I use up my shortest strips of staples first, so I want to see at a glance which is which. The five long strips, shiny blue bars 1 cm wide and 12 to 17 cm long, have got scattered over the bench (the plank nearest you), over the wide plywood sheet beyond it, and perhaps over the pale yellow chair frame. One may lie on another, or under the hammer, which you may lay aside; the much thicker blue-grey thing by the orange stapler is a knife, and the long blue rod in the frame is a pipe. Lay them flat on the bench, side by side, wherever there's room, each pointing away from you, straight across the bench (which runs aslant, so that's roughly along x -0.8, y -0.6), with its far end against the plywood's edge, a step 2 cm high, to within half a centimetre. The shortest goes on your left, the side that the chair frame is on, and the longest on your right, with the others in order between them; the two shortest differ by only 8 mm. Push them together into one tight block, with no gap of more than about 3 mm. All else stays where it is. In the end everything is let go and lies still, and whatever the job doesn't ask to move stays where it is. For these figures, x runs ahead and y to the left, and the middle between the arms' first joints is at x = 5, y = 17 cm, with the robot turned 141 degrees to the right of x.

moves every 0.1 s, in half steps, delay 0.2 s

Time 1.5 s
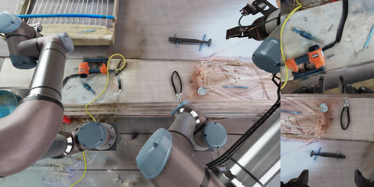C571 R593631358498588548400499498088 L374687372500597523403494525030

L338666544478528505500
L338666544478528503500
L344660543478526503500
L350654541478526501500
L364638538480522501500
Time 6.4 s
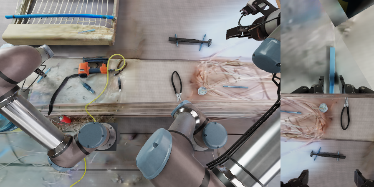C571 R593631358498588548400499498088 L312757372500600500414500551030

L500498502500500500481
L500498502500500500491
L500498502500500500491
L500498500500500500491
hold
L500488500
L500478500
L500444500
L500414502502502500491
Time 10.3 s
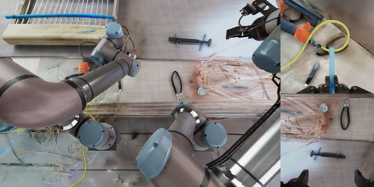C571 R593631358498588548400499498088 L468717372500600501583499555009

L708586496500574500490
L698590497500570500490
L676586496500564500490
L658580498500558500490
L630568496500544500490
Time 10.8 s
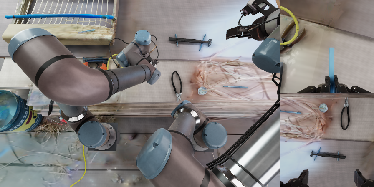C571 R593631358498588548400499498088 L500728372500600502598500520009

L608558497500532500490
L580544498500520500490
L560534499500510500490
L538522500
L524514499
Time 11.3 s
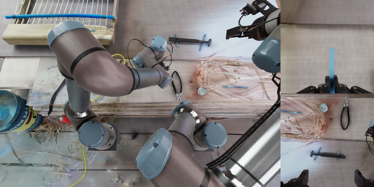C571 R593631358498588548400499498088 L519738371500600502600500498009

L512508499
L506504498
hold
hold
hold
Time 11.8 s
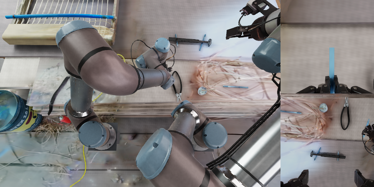C571 R593631358498588548400499498088 L522740371500600502600500497009

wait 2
L500508510
L499516518
L500538540
L501556560
L503566572
L502572578500502500490
L500564574
L501554568
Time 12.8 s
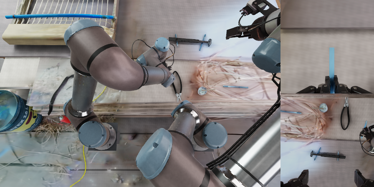C571 R593631358498588548400499498088 L523746377500600502600500496009

L499538554
L500526542
L499516530
L499508520
L497504512500500500514
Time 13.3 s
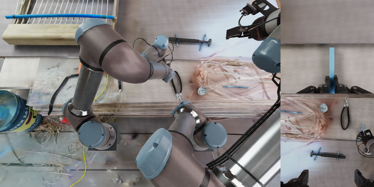C571 R593631358498588548400499498088 L523754386500600502600500495009

L498502506500500500508
L498502502500500500508
L498502502500500500508
hold
hold
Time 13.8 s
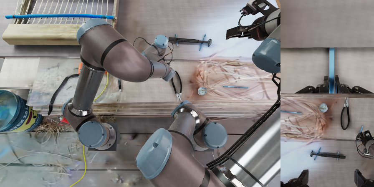C571 R593631358498588548400499498088 L523755388500600502600500495017

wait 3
L500488500
L500476498
L500444498
L502410500
L498368500498512500500
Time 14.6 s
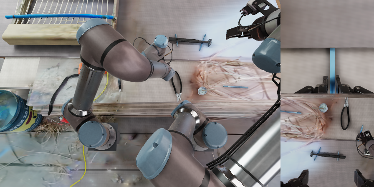C571 R593631358498588548400499498088 L523754388500600502600500495017

L496332502498522502500
L478306507496532502513
L461290514494538502513
L425296524494542500513
L394306535492544500513
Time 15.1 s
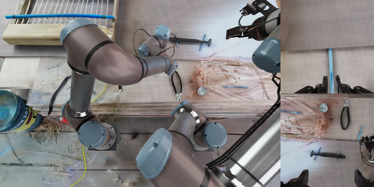C571 R593631358498588548400499498088 L522735389500600501599500488017

L360334547492544500500
L333360558492544500500
L313394565492544500500
L298422570492544500500
L288448574492546498500
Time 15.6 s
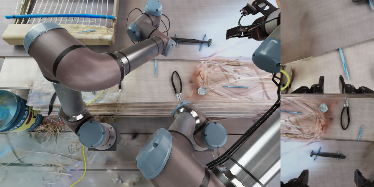C571 R593631358498588548400499498088 L506708395499600497594500466030

L284466576492546498500
L282480578492546498500
L280490578492544498500
L278500578492544498500
L278502578492544498500
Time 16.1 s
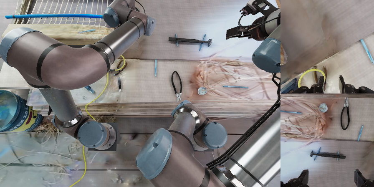C571 R593631358498588548400499498088 L474700407499600493583497445030

L278506578490544498500
L278508578490546498500
L278512578490546496500
L278514578490546496500
L278518578490544496500
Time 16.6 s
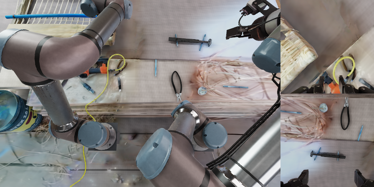C571 R593631358498588548400499498088 L441700419498599489568493427030

L278520578490544496500
L286522574492542496500
L294524570492542494500
L315524563492536496500
L333522558492532496500
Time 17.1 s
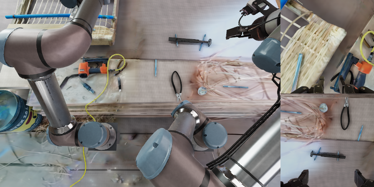C571 R593631358498588548400499498088 L408703431497599485549488414030

L360520547494524496500
L382518540496516498500
L412514530498508498500
L435510521
L459506512
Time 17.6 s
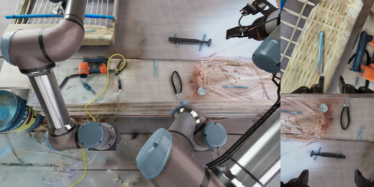C571 R593631358498588548400499498088 L384706440497598482535484408030

L476504507
L488502503
L494502502
hold
hold
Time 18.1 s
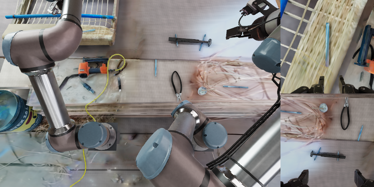C571 R593631358498588548400499498088 L378707442497598482534484407030

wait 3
L510506502
L518510507
L543526516
L569542525
L587558532
L598570535
L591572530
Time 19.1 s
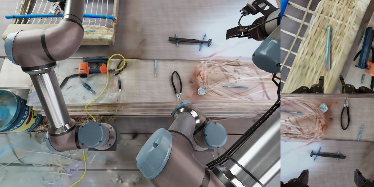C571 R593631358498588548400499498088 L381709443497598482534484407030

L579574524
L555562515
L536552506
L520536501
L512522499
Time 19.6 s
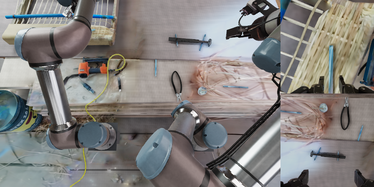C571 R593631358498588548400499498088 L393719448497598482534484407030

L506512498
L506508500
L504504500
hold
hold
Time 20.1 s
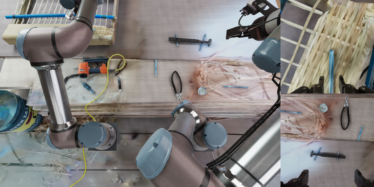C571 R593631358498588548400499498088 L395723448497598482534484407030

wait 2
L498504498
L498512498
L498516496
L498520496
L498516496
L498512498
L498508498500502500469
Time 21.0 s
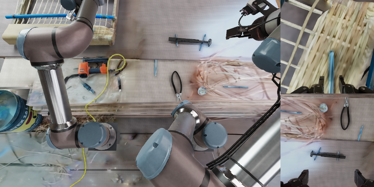C571 R593631358498588548400499498088 L395725447497598482534484407030

L498506498500502500469
L498504498500502500469
hold
L498502500500500500481
L498500500500500500491
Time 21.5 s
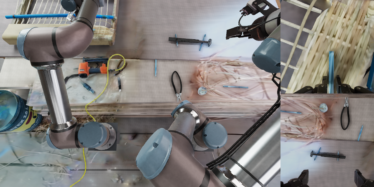C571 R593631358498588548400499498088 L395726447497598482534484407014

L500500500500500500491
L500500500500500500491
L500488500
L500476500
L510444494500498500491
L521414489502496502491
L566400463506482502491
L607398437508470504491
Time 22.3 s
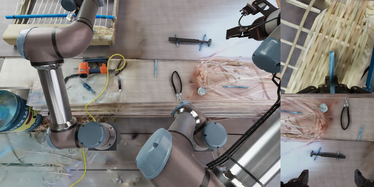C571 R593631358498588548400499498088 L395725446497598481534483407009

L649418409508460506491
L675436392510452506491
L692456381512448507491
L700472375512444507491
L704486372512444505491
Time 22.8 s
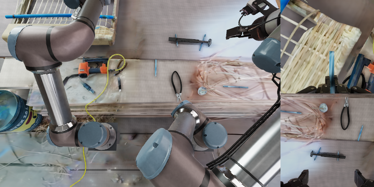C571 R593631358498588548400499498088 L411712437497599484548488413009

L706496370512444505491
L706508370512444505491
L704516370512442503491
L704528370512442503491
L702538372512442503491
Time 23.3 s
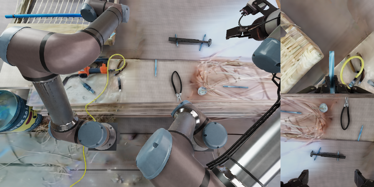C571 R593631358498588548400499498088 L442710418498599489572494430009

L700550371512442501491
L698558373510442500491
L694570375510442500491
L692578377510444500491
L684586383510444498491
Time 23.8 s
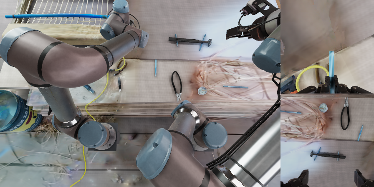C571 R593631358498588548400499498088 L473717399499600495589499455009

L678592386510446498491
L659590397510450498491
L643588407508456498491
L618574424506466498491
L599564435504474498491
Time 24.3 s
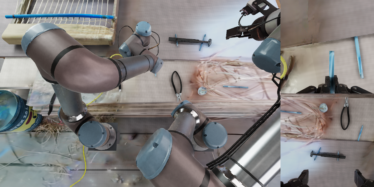C571 R593631358498588548400499498088 L500730382500600500598500482009

L574548451502484498491
L556536465502490500491
L535522478
L521512487
L510506492
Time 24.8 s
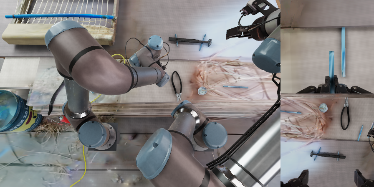C571 R593631358498588548400499498088 L514739373500600502600500495009

L506502494
L504502496
L502500498
hold
hold
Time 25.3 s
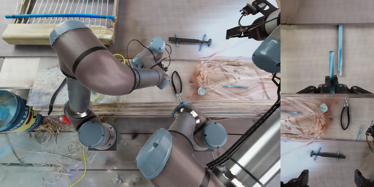C571 R593631358498588548400499498088 L516740372500600503600500496009

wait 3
L498508510
L499516520
L502538544
L505556566
L506566578
L506570584
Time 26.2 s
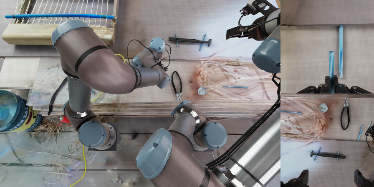C571 R593631358498588548400499498088 L516742374500600502600501496009

L506562578
L505554572
L503540556
L504528544
L503516530
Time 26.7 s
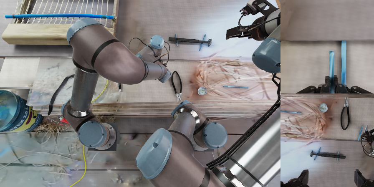C571 R593631358498588548400499498088 L516752385500600502600501496009

L503510520
L501504512500500500514
L502504504500500500508
L502502502500500500508
L502502500500500500508
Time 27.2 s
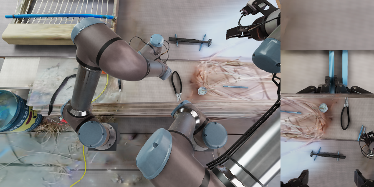C571 R593631358498588548400499498088 L517754390500600502600500496009

hold
hold
hold
hold
hold
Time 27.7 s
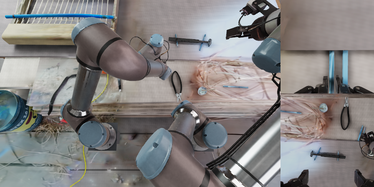C571 R593631358498588548400499498088 L517754390500600502600501496017

R500508506 L502488500
R499516514 L500478500
R498540534 L500448500
R498564552 L500416502
R496596578492482490500 L480380505500500498540
R493624600487466481500 L460350506500500498540
R492646618481450473478 L421338512500500500540
R490662630478438467478 L387336517500500500540
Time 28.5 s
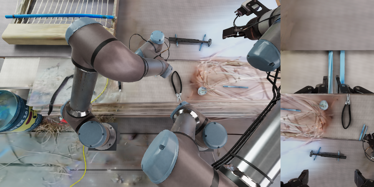C571 R593638363498588547400500496088 L516746390500600502600500496017

R489672638476432467478 L353348521500500500540
R487676642474428467490 L329360524500500500540
R487680642471424469490 L311378525500500500531
R487678644471424469500 L301390527500500500530
R489678644471422471500 L293404526500500500522
